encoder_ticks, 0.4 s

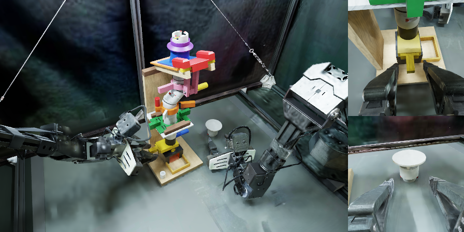R joints 0 42 33 102 -89 -14, 209 -185 30, 98 -17 -8, -17 -98 0, 53. L joints 41 14 40 61 -35 -36, 215 54 75, 7 -86 -50, -100 -8 1, 38. Camera -225 189 633, 67 -32 -67, -42 -91 1
2053,2526,2425,3209,1036,1889,53,2516,2209,2507,2740,1646,1641,38

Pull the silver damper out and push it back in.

2053,2526,2425,3209,1036,1889,54,2516,2209,2507,2744,1646,1641,31
